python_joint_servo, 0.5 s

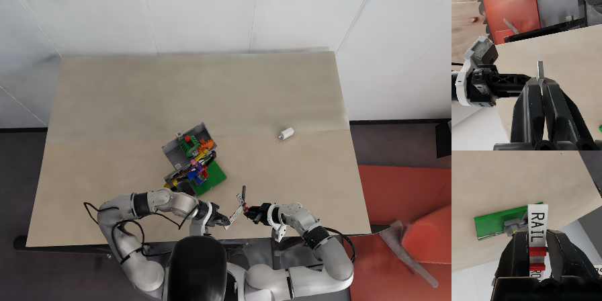R joints -62 -98 66 -26 -89 -32 -35, 218 -114 119, 17 73 -66, -76 53 38, 15. L joints -90 57 -68 -27 -5 -26 -50, 171 -46 183, -15 -66 -74, 17 72 -68, 4. Camera 26 -43 1092, 38 1 -92, 4 -100 1
right.servo_j([-1.074, -1.709, 1.156, -0.458, -1.557, -0.564, -0.615])
right.gripper.move(0.015)
left.servo_j([-1.578, 0.989, -1.189, -0.467, -0.090, -0.452, -0.878])
left.gripper.move(0.004)

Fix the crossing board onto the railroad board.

right.gripper.move(0.000)
left.servo_j([-1.555, 0.960, -1.212, -0.498, -0.040, -0.401, -0.859])
left.gripper.move(0.000)
